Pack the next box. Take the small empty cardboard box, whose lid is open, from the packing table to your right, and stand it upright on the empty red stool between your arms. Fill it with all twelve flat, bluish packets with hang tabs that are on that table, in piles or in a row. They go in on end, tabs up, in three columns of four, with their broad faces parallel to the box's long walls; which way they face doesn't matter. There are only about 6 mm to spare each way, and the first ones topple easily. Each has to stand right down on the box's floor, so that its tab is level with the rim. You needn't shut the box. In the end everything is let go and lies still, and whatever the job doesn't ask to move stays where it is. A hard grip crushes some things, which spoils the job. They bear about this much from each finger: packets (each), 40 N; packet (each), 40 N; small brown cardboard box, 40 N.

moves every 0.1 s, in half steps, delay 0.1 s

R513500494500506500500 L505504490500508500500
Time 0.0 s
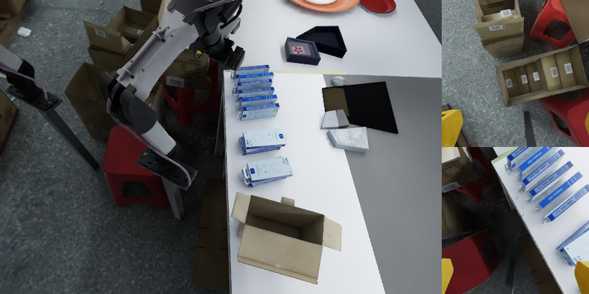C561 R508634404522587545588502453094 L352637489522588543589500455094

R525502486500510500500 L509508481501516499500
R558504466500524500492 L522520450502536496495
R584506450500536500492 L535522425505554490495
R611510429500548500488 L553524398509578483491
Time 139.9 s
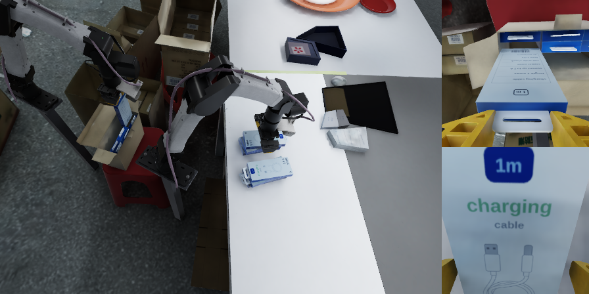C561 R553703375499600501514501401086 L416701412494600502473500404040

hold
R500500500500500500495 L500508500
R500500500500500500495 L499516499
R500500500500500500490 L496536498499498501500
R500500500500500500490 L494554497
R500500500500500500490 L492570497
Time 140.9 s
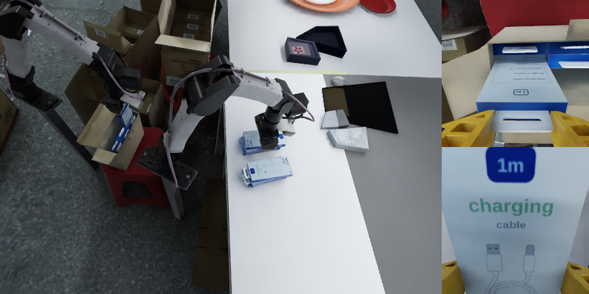C561 R553703375498600501514501401066 L415717412496600502473501404040

R505396512503490497495 L497566497496498496500
R491402552514458495495 L502558496496498493500
R466428588527424497505 L502552496495498491500
R430466607532398506500 L502540496495498494500
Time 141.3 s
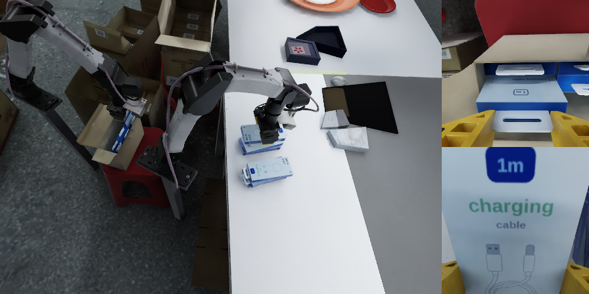C561 R550692375495600500517500401066 L416727412500600501473501404040

R413488615538386514500 L500530497
R395500604540382517500 L500516497
R384504598543378518500 L500510497
R378500589547378516500 L500504497
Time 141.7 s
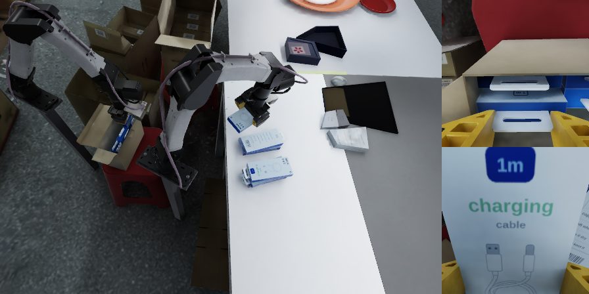C561 R535690393486599509569516429066 L416733412502600500473501404040

R376494586552380515500 L500504497
R370490578556382517500 L500504497
R367490570559382517500 L500504497
R364488562562384517500 L499502496499498501514
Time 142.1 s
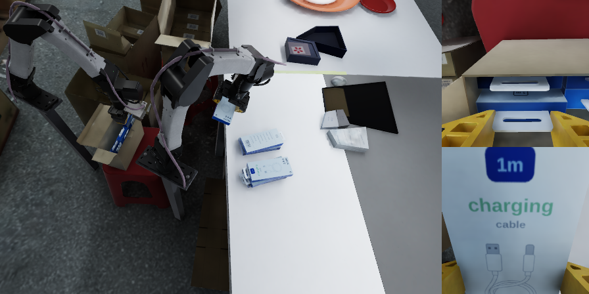C561 R515690404470594515593532484066 L416733412502600500473501404040

R360486554564384517500 L500500497500498500506
R359482544569388519500 L502484496
R358480537571390522500 L502470496
R360476528575392523500 L499426499497500494500
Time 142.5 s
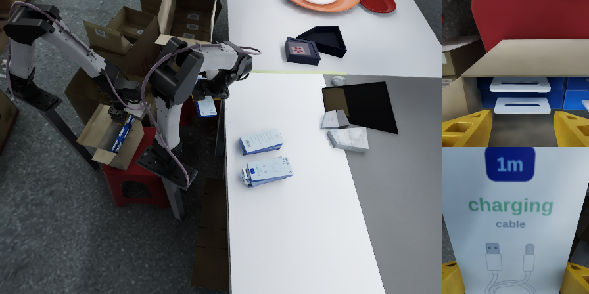C561 R496690409455588516585536539066 L416733412502600500474500403047

R358474519578394526500 L504382499496500484500
R369472511575406526500 L507330505492498464505
R382472507571416527500 L498308510491496454505
R413474506557438524500 L480308513491496454507
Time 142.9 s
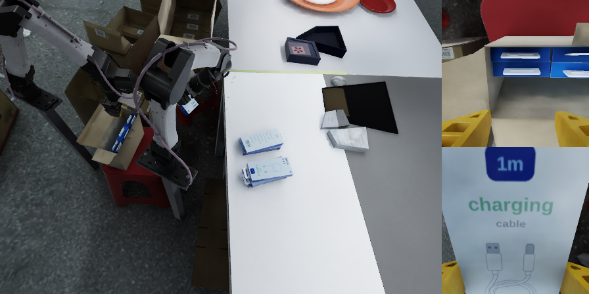C561 R473688410438577512542520589066 L414717413509600498476500403049

R436478507546454521500 L475314512489498456505
R460482507532474517500 L502322509489498453507
R474484507521486514500 L531328507490498450505
R483486508514492512500 L589350500490500450507
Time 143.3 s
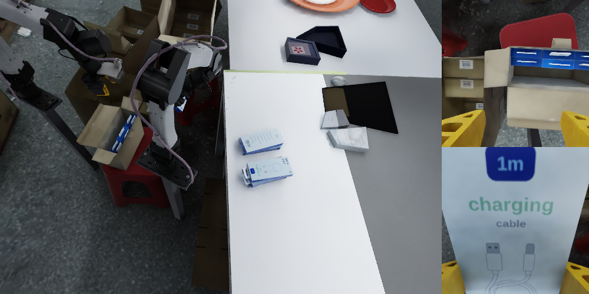C561 R465687410431572510520505598066 L412688416532595494480501402058

R485488508509496510500 L632366493490500447505
R485490508508496512500 L645394490489500453506
R485488508507498510500 L634426489489498464500
R487492506505498509500 L598448492491498476500
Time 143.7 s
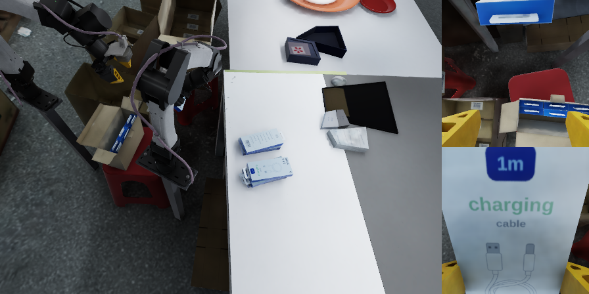C561 R464686410430571511518502598066 L430670416555583491481502402065

R493494504503500506500 L570452493494498481500
R496498501 L538456495495498486500
L526460496496500487500
L516464496499500490500
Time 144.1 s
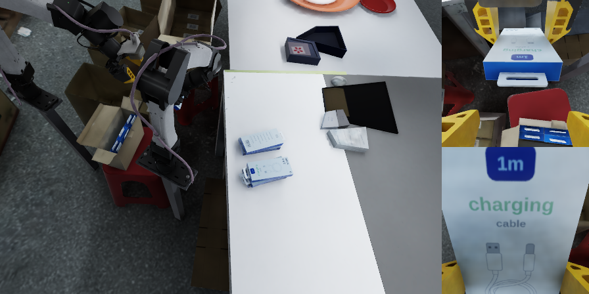C561 R463685411427568513517500599066 L442668415561579489483500402067

L514466498499500490500
L514466498499500490500
L513466496499500490500
L510472496499500493500
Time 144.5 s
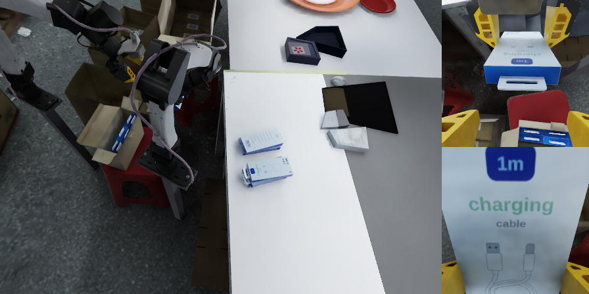C561 R463685411427567513517500599066 L443666415562577489483500402067

L506482497
L501490499
L499496499
hold
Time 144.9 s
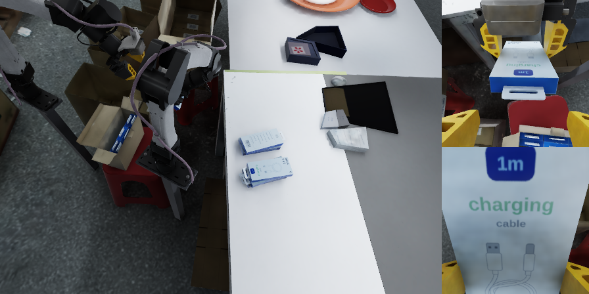C561 R463685411427567513517500599066 L444664415564576489483500401067

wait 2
L503504497501502499500
L510508496
L522522494500504497500
L534538493
L529546493
L520544492
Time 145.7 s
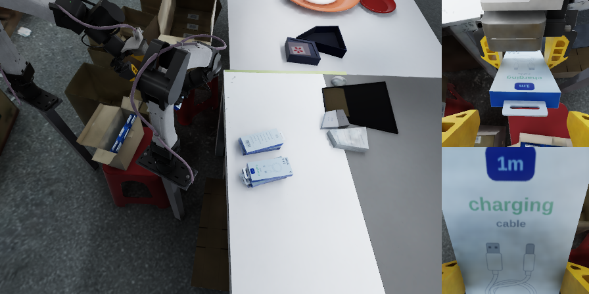C561 R463685411427567513517500599066 L447664414567573488482500402067

L512526495
L506516497
L503512497
L503512497
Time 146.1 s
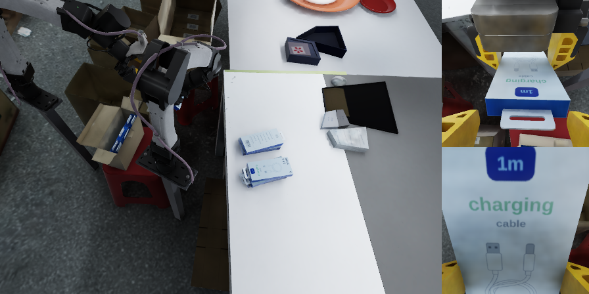C561 R463685411427567513517500599066 L449668414566575488482500402067

L503512497
L503512497
L500512497500502500495
L500510497500502500495
L496510498501502501490
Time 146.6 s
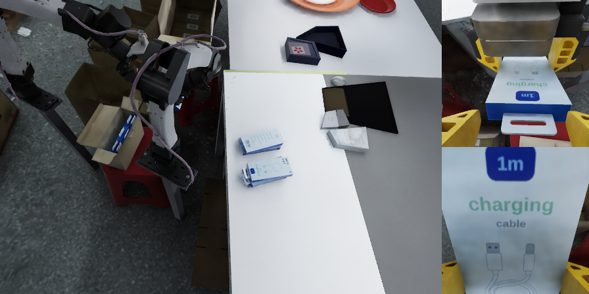C561 R463685411427568512517500599066 L450668414566574488482500402064

L493512498500502503490
L493512498500500503490
L493512498500500503490
L496510498500500503490
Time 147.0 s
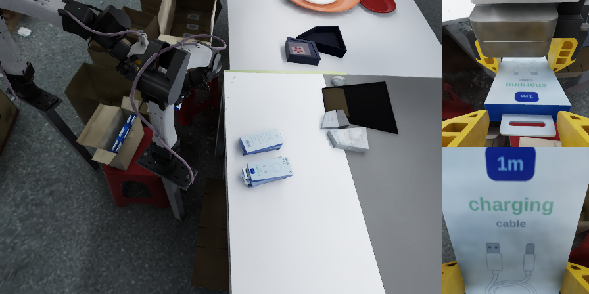C561 R463685411427568512517500598066 L450669414566574487482499402049

L497504500501500501490
L498504504501498501490
L500504506501498501493
L498504504501498501495
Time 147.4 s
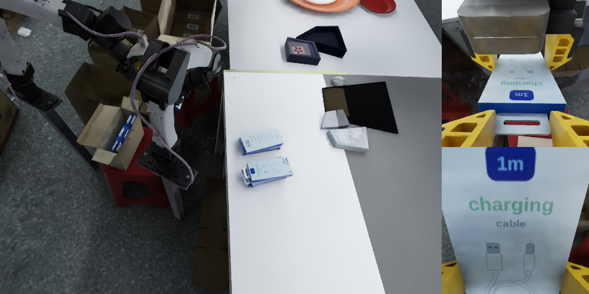C561 R463685411427568512518501598066 L450669413566574486481499402040

L498502504501498501495
L498502504501498501505
L498502504
L500502503
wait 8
R500500500500498500521
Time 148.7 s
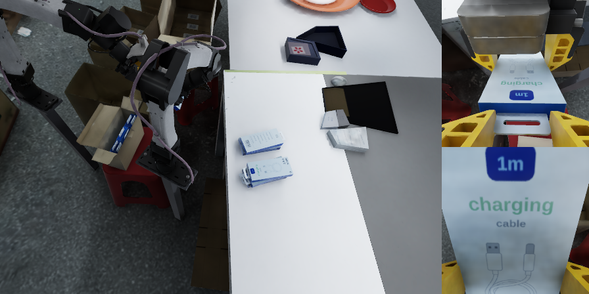C561 R463685411427568512518501598066 L450669413566574486481499402040

R500500500500498500521
R501500501500500500512 L503496500
R501498501 L504484496497502494500
L505484493496504493500
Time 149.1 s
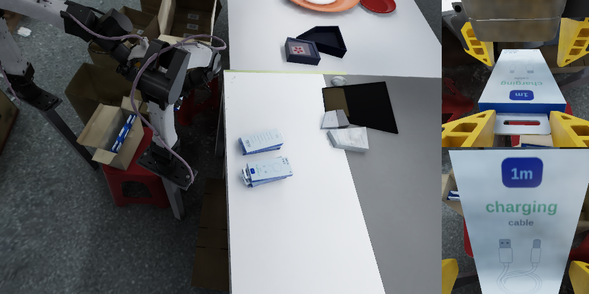C561 R463685411427568512517500599086 L449672414564576489483500402040

L503484494497504494500
L503486494497504494500
L500488494
R511488501499502501500 L489490485499502501500
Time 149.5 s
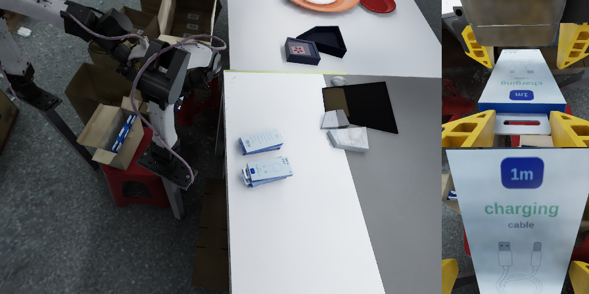C561 R463685411427568512517500599086 L450671414564576489482500402040

R523478498496504501500 L478494479501502507500
R564470504489520497500 L451498464506502522500
R604466508481536491500 L430496447509504530500
R644484507464560481500 L419484435511502533500
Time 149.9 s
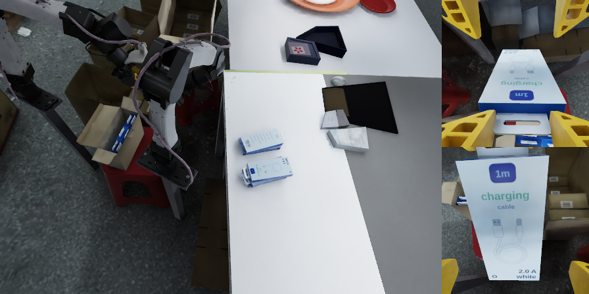C561 R467681410426566512523508597086 L443675410554583487479499402040

R664502502450578475500 L421472434513500532500
R674512483439592477500 L421472434515496535500
R676514467433600480500 L419478435515496535500
R675512449433606483500 L421490434515494538500
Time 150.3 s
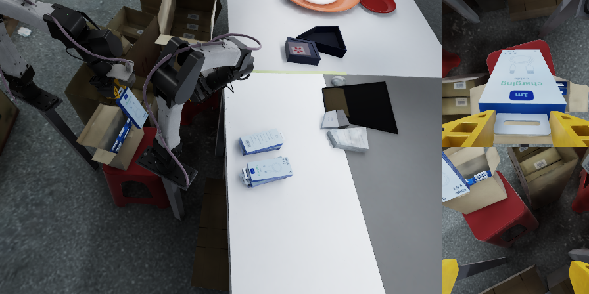C561 R493680410440577524560523577086 L425675397528595491474498404040

R674510436433610486500 L418508434516494542500
R668508417437614487500 L426530440516494542500
R663506406440616490500 L435542446515494538500
R654504390442618490500 L459556467512492525500
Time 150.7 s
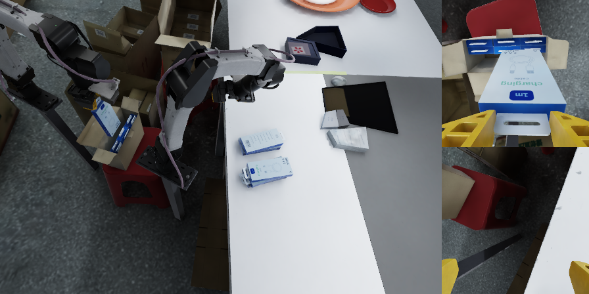C561 R520681401460588527591534524086 L409677386504600498471499404040

R650500379445618490500 L477564481508492515500
R636498365448620491500 L486562497505492509500
R628494356450620489500 L484562504507494510500
R615492344452620489500 L487544504507496507500
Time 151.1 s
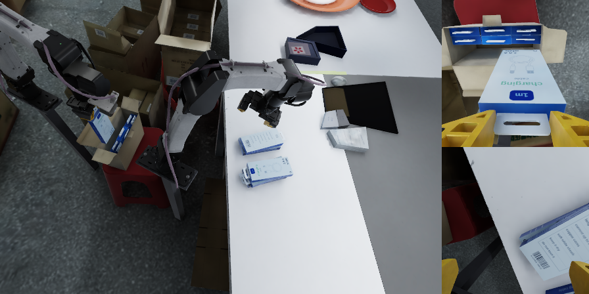C561 R543682383479595523587529459086 L406684382498600500473500404040

R605490336454620488500 L489530502507496507500
R585490341459612488500 L490520501507498507500
R572488350462602488500 L491518502505498506500
R553488386471578492500 L491518502505498506500
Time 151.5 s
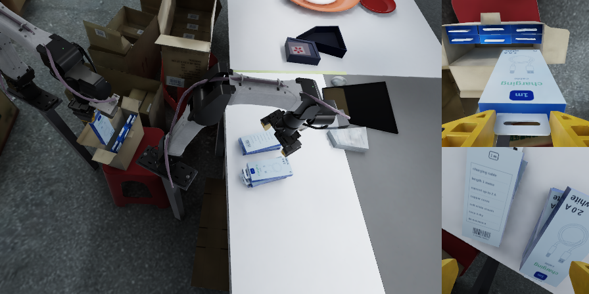C561 R559681359493599512549513414086 L406686382498600500474500403040

R539490415476558492500 L491518502505498506500
R524494449483536494500 L493516504505498506500
R514494468487522495500 L494512503504498504500
R512492478490512495500 L497506503
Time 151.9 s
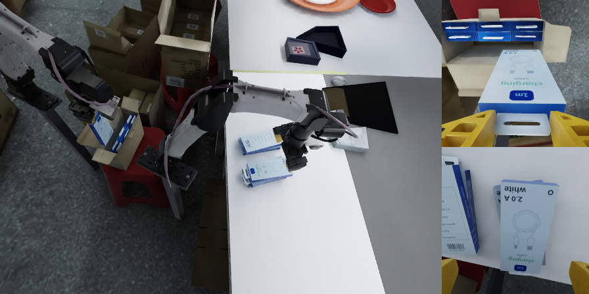C561 R563680348497600505524505403086 L405688382495600502474500403040

R512492481492508494500
R512494481493508495500
R511494482493506495500
R509494483494506497500
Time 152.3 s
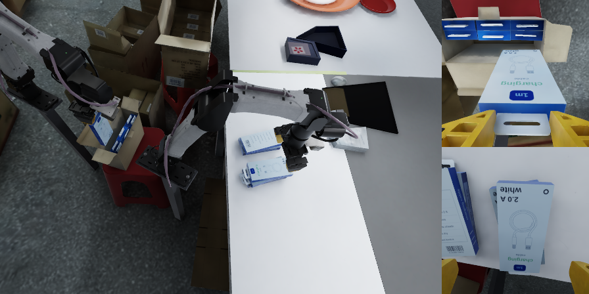C561 R564680348498600503522504402086 L405689382495600502475500403040

R506498489
R503500494
hold
hold
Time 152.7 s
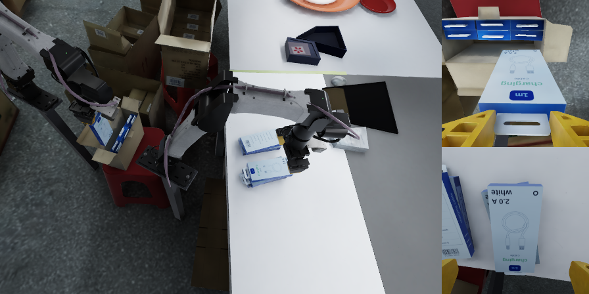C561 R565679346499600501519501402086 L405689382495600502475500403040

hold
R490510501 L497508500
R482520501501500504500 L496516501500502500500
R458548498501498510500 L494524500
R438566497501498513500 L499524499
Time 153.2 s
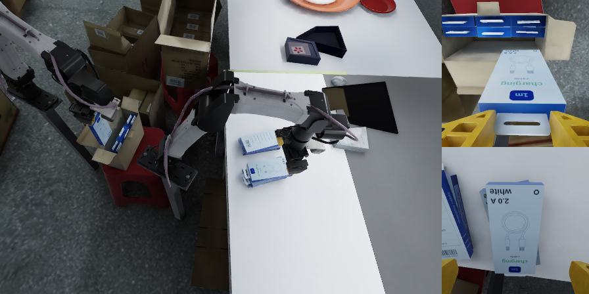C561 R564681346498600501519501402086 L404690383493600503475501403040

R438570497501498510500 L500524497
R452558498 L501524499
R476544500500496494500 L503524497
R487536501500496494500 L501526499
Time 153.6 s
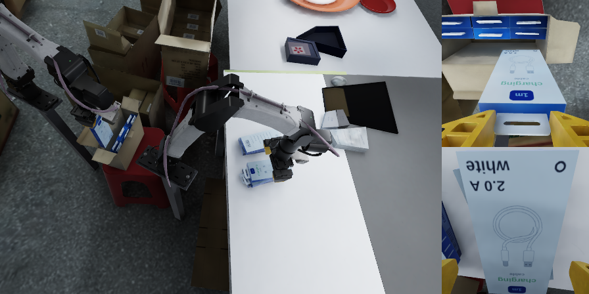C561 R557696345490600501518503402086 L403695383494600503475501403040

R499526501500494492500 L501524499
R501522501500494492500 L501522499
R504512502500494492500 L503512497
R508504500499494490500 L503504497
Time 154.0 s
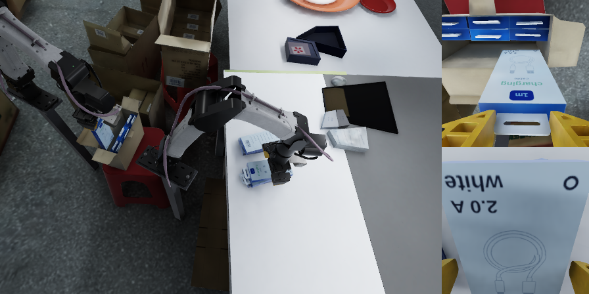C561 R558703345495600501518502402086 L403700383493600503475501403040

R503500500499494493500 L504500496
R493500501500494497500 L504500496
R489500502 L504500496
R490498501
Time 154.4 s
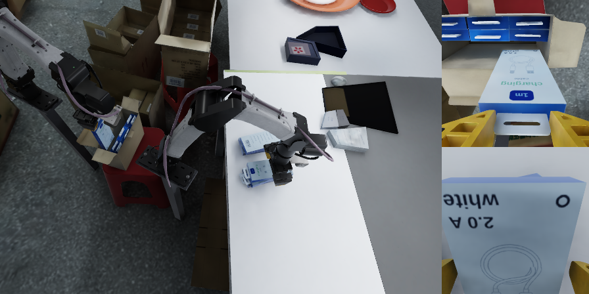C561 R560703345498600501518501402086 L403700383494600503475501403040

R491498502
R491498502
R493494501
R497490503
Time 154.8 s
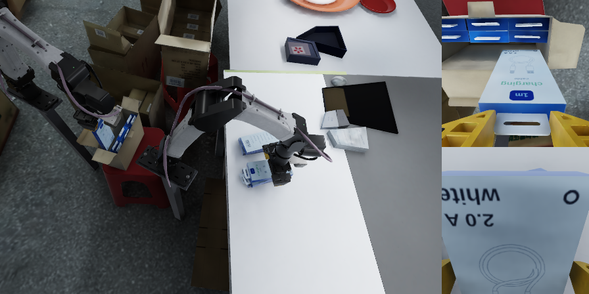C561 R559704345497600501519501402086 L403700383494600502474501403040

R501488501
R501490501
R501496501
hold
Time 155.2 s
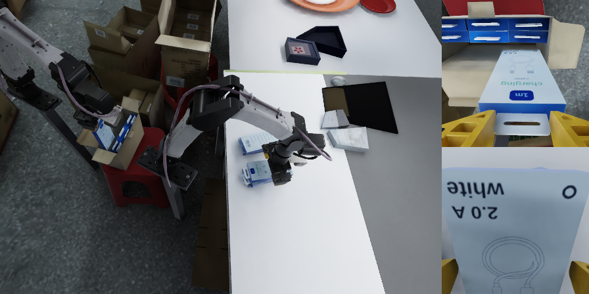C561 R559703345499600501521501402086 L403700383494600502474501403040

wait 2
R500502500500500500495 L500508500
R500502500500500500495 L500516500
R500502500500500500490 L499538501
R500500500500500500490 L497556500500502503500
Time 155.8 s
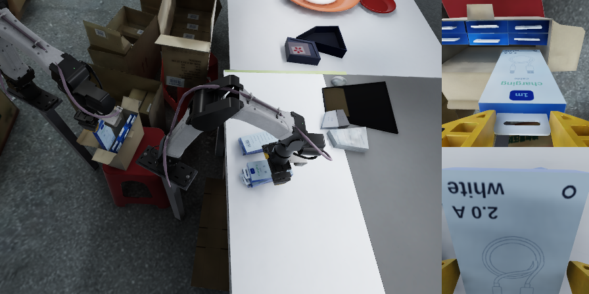C561 R559703345499600501521501402080 L404702382496600502474501403040

R500500500500500500490 L492574500
R500500500500500500490 L487580501
R500486500500500500490 L487580498
R500474500500500500492 L487580498
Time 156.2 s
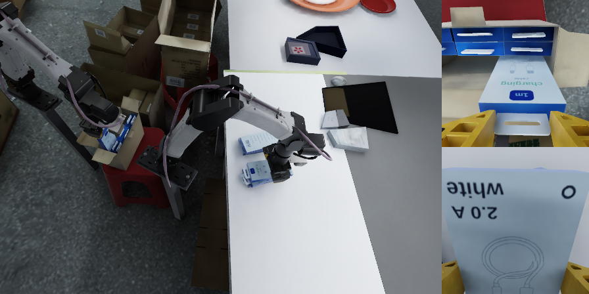C561 R559703345499600501521501402066 L404714382496600502474501404040

R500434506500502500495 L492576497497500500500
R502396511501502499495 L493570498493500498500
R503400560510504493505 L497560500489498497500
R494422606516508494500 L503554500486498494500
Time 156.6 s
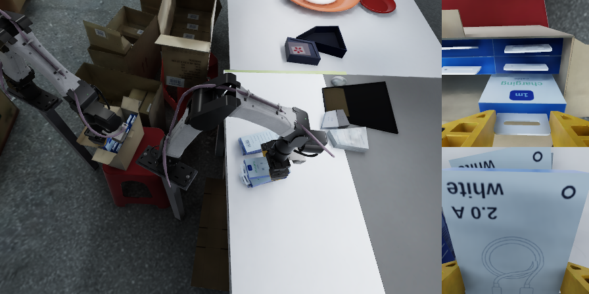C561 R555695345494600501521502402066 L404726381499600500473500404040

R463462650524512505500 L503542500489498497500
R446484666528516513500 L500530500492500500500
R423494659527522521500 L500518500493500504500
R404498653526526528500 L500510500493498504500
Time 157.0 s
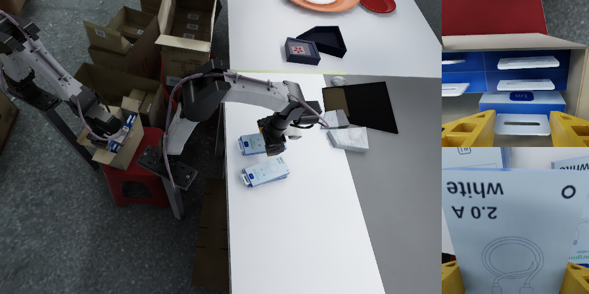C561 R550689367493599509521511403066 L404733381503600497472498404040

R387498643523526534500 L499506499493498504500
R379496637521526538500 L499504499494498503500
R368492626515528540500 L499504499494498503500
R360490617512528543500 L499504499494498503500
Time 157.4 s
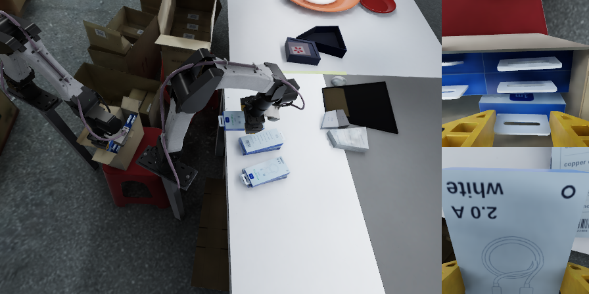C561 R533690389479596519513522403066 L404733381503600496472497404040

R349486602506528548500 L499502499496498504514
R343484592502526550500 L499502496496498504506
R337482576496526552500 L500488497
R329480564490526555500 L504472502
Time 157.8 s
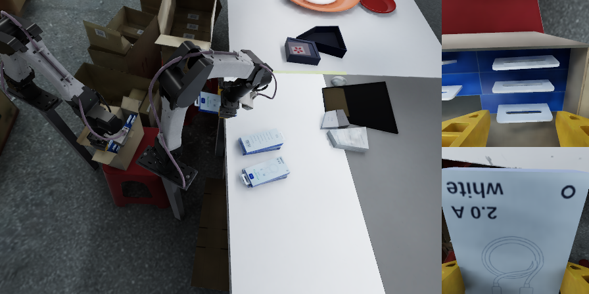C561 R512690403463590523504526404066 L403734381502600493473494404050

R325476546483526556500 L511434509502498493500
R324474533476524557500 L525396512501498486500
R342472520472522553500 L543348526496496469504
R357474509471520548500 L552326539495496456500
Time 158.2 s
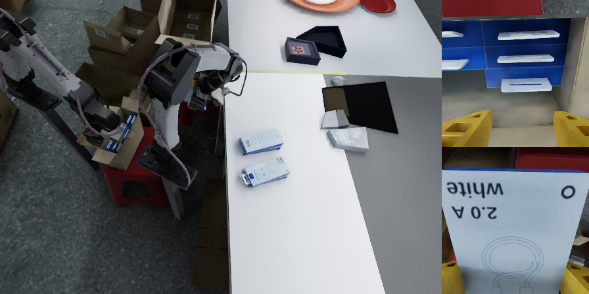C561 R481689411441579518493517402066 L400727383498600494474493404047

R394476502476520539500 L550318552495494450506
R422478501479516530500 L535324563499494455500
R457482507486514521500 L533334572502494455506
R474488507492510515500 L542336573502494455505
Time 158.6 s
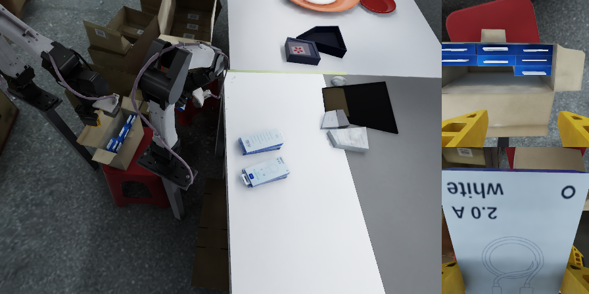C561 R466687411431571513486504401066 L406700390519597487476492403054

R484490504494508511500 L576340574502494449506
R487492504497506508500 L600344574502494446500
R487492504497504508500 L621372576504496451506
R487492504498504507500 L634390573502496452505
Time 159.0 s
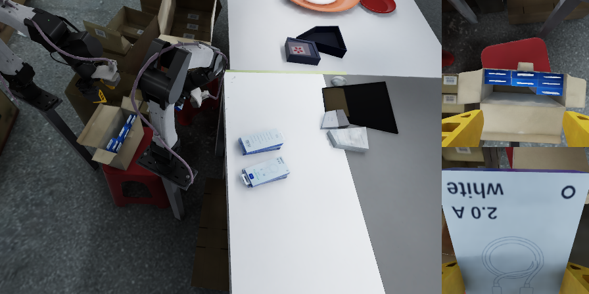C561 R464686411429569513483502401066 L418679402541590487481495402061

R490494504498502507500 L630414563502498460505
R494496503 L612436552501500469500
L581450535503502476500
L560454524501502480500
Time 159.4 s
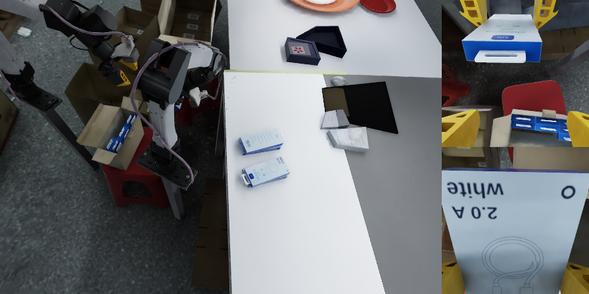C561 R463685412427567514482501402066 L438668412559580488483498401066

L535460512502502487500
L522464507503500489500
L513468505502500490500
L511470506503498492500
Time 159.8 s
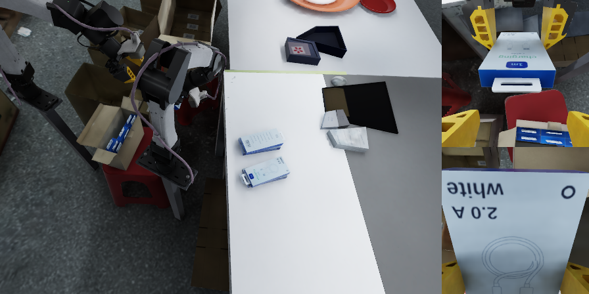C561 R463685412427567514482501402066 L442667414561578487482498402066

L511470506503498492500
L511470506503498492500
L508474506503498492500
L505482506503498494500
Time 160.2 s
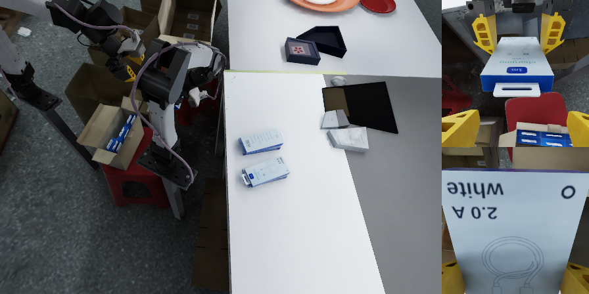C561 R463685412427567514482501402066 L443665414563577487481498402066

L503488506
L503488506
L500492503
L500494503
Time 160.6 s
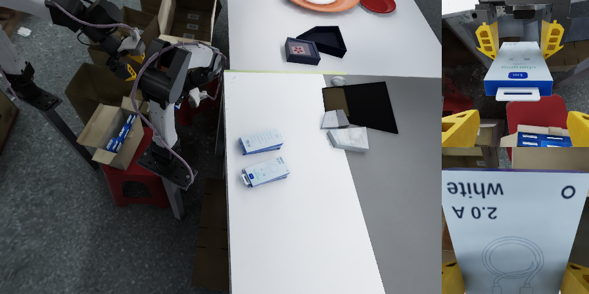C561 R463685412427567513482500402066 L444664414564576487481499402066

L499496501
L499496501
hold
L497496500
L499496499
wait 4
